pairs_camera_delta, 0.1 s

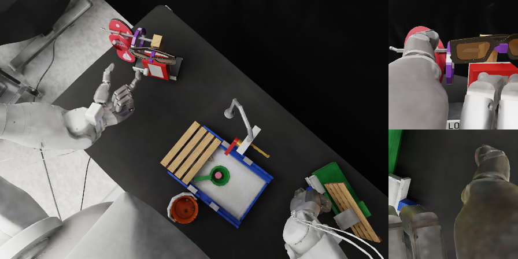R 376 258 921, 64 34 69, -5 91 -40, 91, tips -58 -48 198, -55 -154 196, -19 -80 96, 0 -82 92, 20 -87 81. L -203 -172 858, 35 -90 -26, 77 12 62, 70, tips -52 62 200, -51 143 200, -17 78 100, 1 80 93, 21 83 84. Camera 998, 0 -21 -98

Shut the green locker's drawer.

R: position x=+11 y=-7 z=+1 rotation rx=+0.0 ry=+0.0 rz=+0.1 grip=+3 thumb thumb_x=+0 thumb_y=+0 thumb_z=+0 index index_x=+0 index_y=+0 index_z=+0 little little_x=+0 little_y=+0 little_z=+0 | L: position x=+0 y=+0 z=+0 rotation rx=+0.0 ry=+0.1 rz=+0.0 grip=+1 thumb thumb_x=+0 thumb_y=+0 thumb_z=+0 index index_x=+0 index_y=+0 index_z=+0 ring ring_x=+0 ring_y=+0 ring_z=+0
